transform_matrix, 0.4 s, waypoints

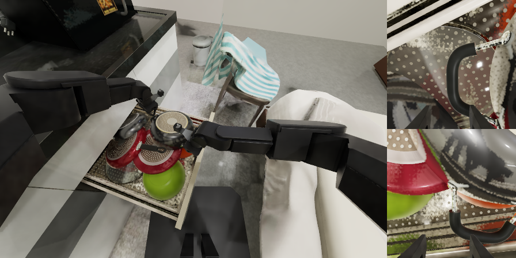R 423 40 -195, 7 33 -94, 88 -46 -9, 36. L 647 265 -235, -1 4 -100, -67 -74 -2, 33. Base. Camera 219 23 323, 50 0 -87, 0 -100 0
right matrix: 0.468 0.881 0.074 0.423 0.821 -0.464 0.331 0.040 0.326 -0.094 -0.941 -0.195; gripper: 0.036
left matrix: 0.739 -0.674 -0.012 0.647 -0.673 -0.739 0.036 0.265 -0.033 -0.019 -0.999 -0.235; gripper: 0.033
base: 0.000 0.000 0.000

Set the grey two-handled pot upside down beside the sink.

right matrix: 0.473 0.877 0.083 0.430 0.820 -0.472 0.324 0.055 0.324 -0.086 -0.942 -0.244
left matrix: 0.747 -0.664 -0.013 0.648 -0.664 -0.747 0.028 0.266 -0.028 -0.013 -1.000 -0.285; gripper: 0.032
